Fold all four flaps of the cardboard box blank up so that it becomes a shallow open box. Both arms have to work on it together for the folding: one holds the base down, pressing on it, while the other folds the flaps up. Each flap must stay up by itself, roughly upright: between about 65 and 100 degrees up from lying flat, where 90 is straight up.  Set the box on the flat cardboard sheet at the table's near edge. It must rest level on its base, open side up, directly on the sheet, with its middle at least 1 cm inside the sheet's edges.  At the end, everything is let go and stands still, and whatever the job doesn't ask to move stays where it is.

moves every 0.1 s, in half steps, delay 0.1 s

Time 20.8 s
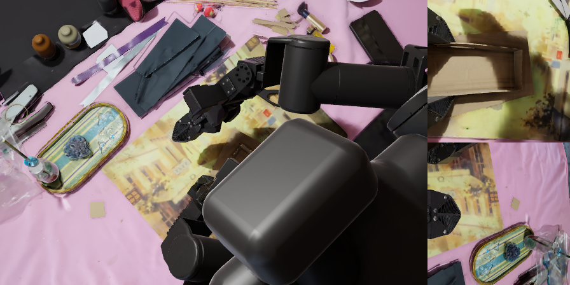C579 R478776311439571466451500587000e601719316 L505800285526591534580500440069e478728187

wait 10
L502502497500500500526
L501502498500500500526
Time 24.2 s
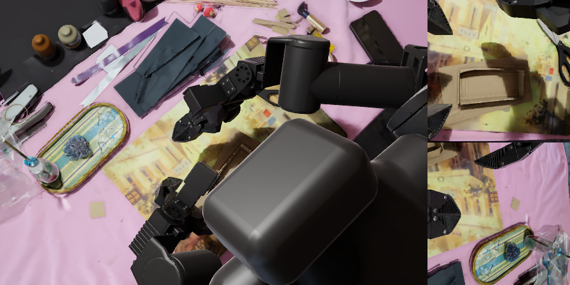C579 R478776311439571466451500587000e601719316 L492780280526591534580500440094e466725184

done
